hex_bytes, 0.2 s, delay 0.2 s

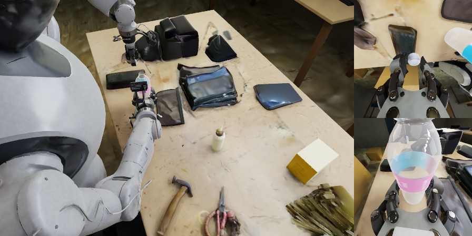R -152 738 755, -16 11 98, 99 0 16, 69. L -211 681 903, 0 100 0, 27 0 -96, 31. Camera 831, 0 78 63, 100 0 0

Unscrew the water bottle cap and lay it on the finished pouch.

7D97F380C8008008009657BA7569137EE8088E8DE0
